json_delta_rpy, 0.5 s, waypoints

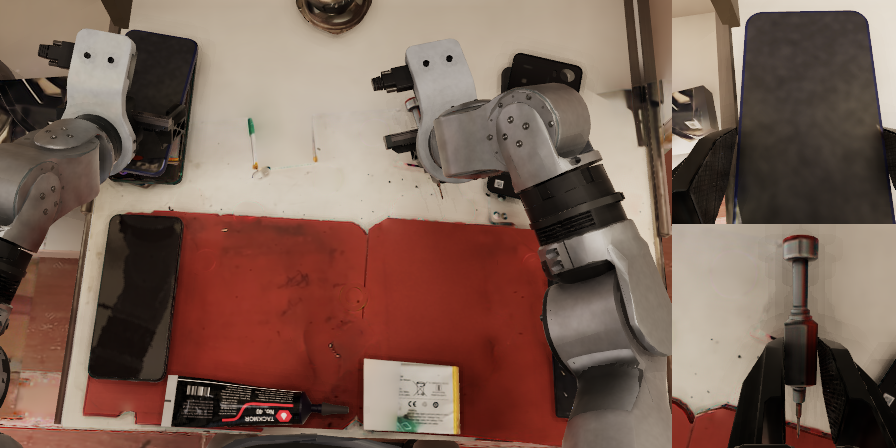R 378 -79 35, 35 10 -93, 27 -96 0, 17. L 415 206 39, 69 -9 -72, -15 -99 -2, 77. Camera 97 -1 676, 30 1 -95, 4 -100 0

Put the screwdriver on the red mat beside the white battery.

{"right": {"position": {"x": -110.7, "y": -41.9, "z": 1.4}, "rotation": {"roll": 0.4, "pitch": 0.4, "yaw": 36.6}, "grip": 0.03}, "left": {"position": {"x": -85.9, "y": -63.8, "z": 0.3}, "rotation": {"roll": 0.0, "pitch": 0.0, "yaw": 5.4}, "grip": 0.81}}
